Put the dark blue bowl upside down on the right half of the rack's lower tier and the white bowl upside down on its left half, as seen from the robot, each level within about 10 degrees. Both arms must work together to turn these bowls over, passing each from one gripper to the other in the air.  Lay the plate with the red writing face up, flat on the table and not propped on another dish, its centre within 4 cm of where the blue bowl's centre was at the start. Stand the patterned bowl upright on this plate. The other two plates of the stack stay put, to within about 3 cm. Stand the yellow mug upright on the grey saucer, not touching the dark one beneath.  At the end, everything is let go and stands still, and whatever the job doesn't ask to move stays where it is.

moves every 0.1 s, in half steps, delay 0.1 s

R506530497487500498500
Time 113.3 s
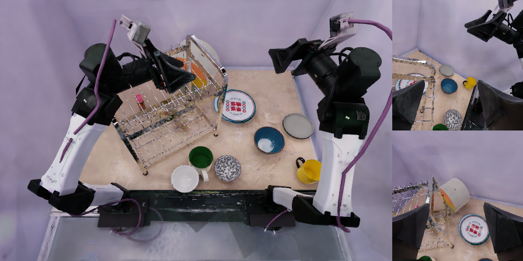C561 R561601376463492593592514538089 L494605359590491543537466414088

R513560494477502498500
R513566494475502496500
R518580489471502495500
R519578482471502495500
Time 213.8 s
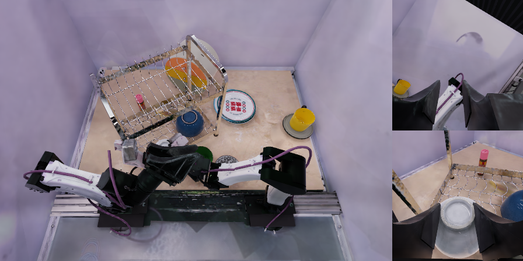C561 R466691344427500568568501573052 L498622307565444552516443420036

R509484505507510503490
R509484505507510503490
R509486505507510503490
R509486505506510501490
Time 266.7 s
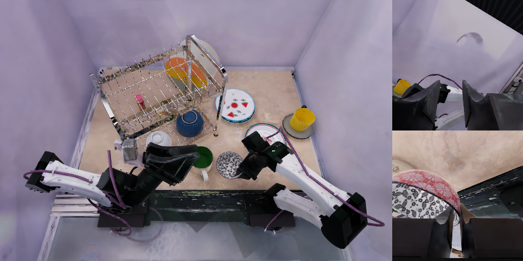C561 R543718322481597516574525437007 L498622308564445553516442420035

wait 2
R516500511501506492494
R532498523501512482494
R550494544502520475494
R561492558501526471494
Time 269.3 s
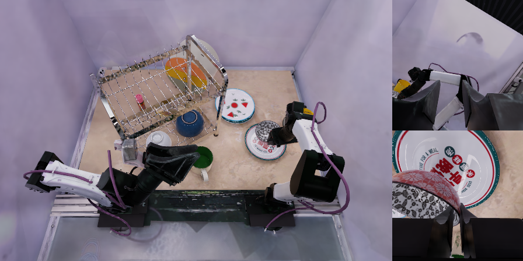C561 R584721360507598519517518403007 L498622308564445553516442420035

R503544483494502499494
R503540483494502499494
R503538483494502499494
R500536480494502499494
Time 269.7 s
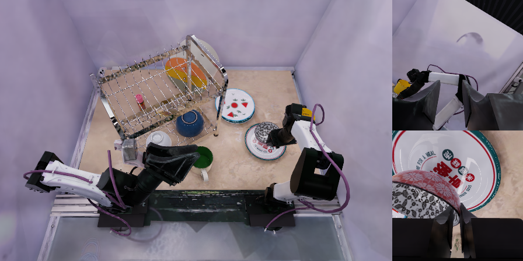C561 R584724360507598519517517403007 L498622308564445553516442420035

R500538476492502499494
R500534478492502499494
R500530480494502499494
R501524482494502499494
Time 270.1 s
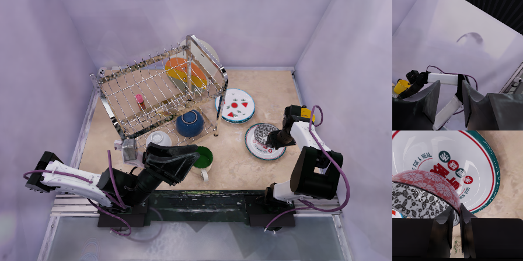C561 R584727359506598517517516403007 L498622308564445553516442420035

R501522482494502499494
R501520482494502499494
R501520482494502499494
R501520482494502499494
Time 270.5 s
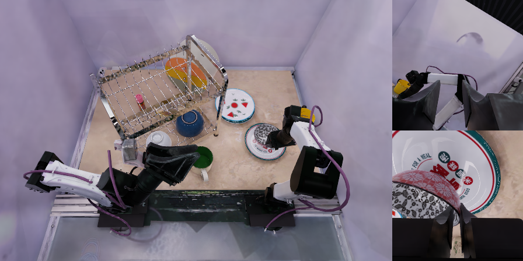C561 R584727359506598518517516403007 L498622308564445553516442420035

R500520480494502499540
R502518479494502499540
R501514482494502499539
R505502493498502498507
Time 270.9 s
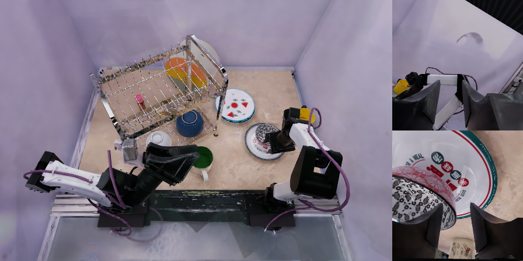C561 R584730356506599516517514402046 L498622308564445553516442420035

R504496499
R504496499
R502496500
hold
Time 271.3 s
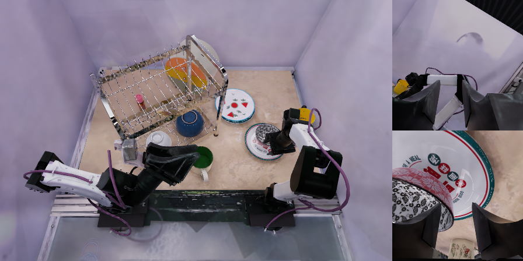C561 R584730356507599515516514402049 L498622308564445553516442420035

hold
hold
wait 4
R501496504
R501496504
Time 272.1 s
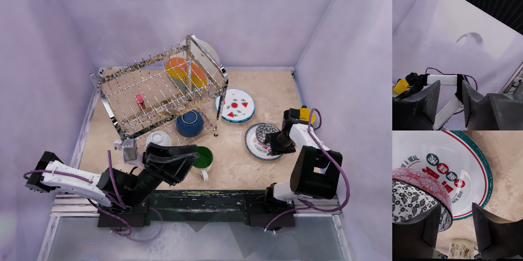C561 R584730356507599515516513402049 L498622308564445553516442420035

R501496504
R501496504
R501496504
R501496504
R501496504
R498480502
R498464498
R495438493
R492422487
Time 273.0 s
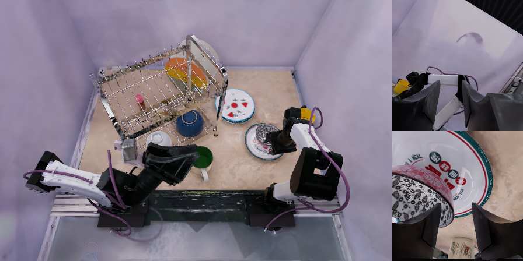C561 R584725357507598517516515403049 L498622308564445553516442420035

R491414481
R490412479492500501500
R492426477490500502500
R492438477488502502500
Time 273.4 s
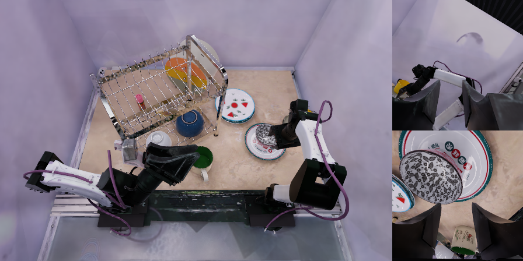C561 R584710357508598520516518403049 L498622308564445553516442420035

R492468477488502502500
R492488479490502502500
R493502485492500501500
R494506491494500501500
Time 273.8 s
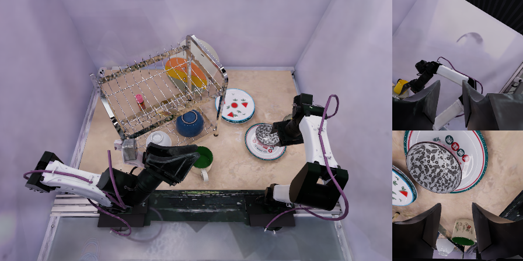C561 R584705355507598517516515402049 L498622308564445553516442420035

R495504495
R495504497
R496504499
R496504499
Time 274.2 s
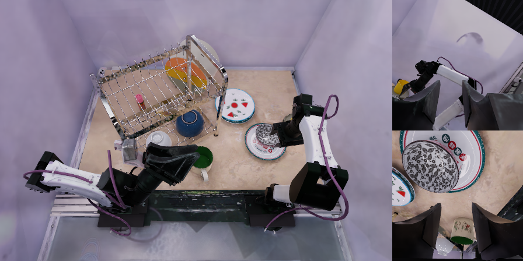C561 R584705354507598516516514402049 L498622308564445553516442420035

R498504500
hold
hold
hold
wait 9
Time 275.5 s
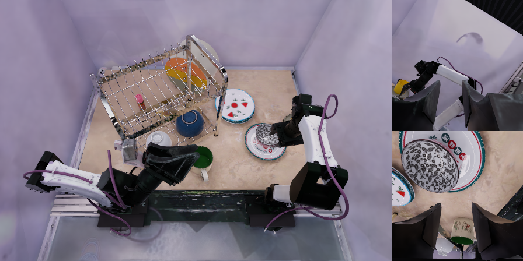C561 R583706355507599515516514402049 L498622308564445553516442420035

hold
hold
hold
hold
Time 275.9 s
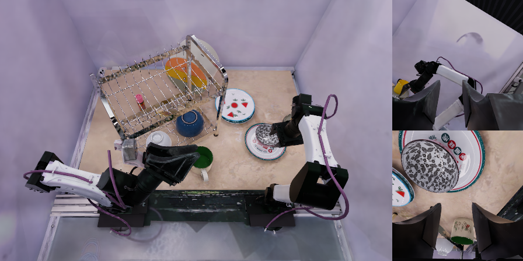C561 R583706355507599515516514402049 L498622308564445553516442420035

hold
hold
hold
hold
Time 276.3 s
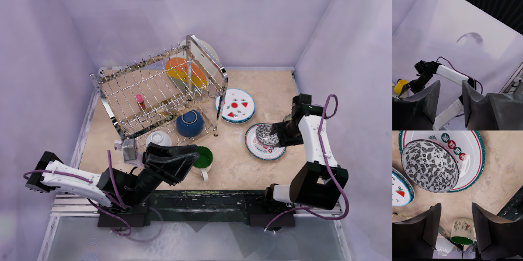C561 R583706355507599515516514402049 L498622308564445553516442420035

done
